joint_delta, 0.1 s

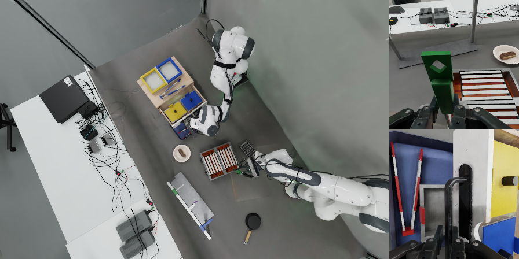R joints 18 7 19 -130 -33 115 52, 414 -330 160, 7 -53 -84, 12 -83 54, 15. L joints -32 -15 -25 -153 84 147 -121, 344 155 218, 78 -9 -62, -13 -99 -2, 20. Camera 563 -58 1479, -8 -15 -99, -86 50 0

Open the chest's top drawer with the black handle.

R502505503507511499496485 L500500500500500500500480
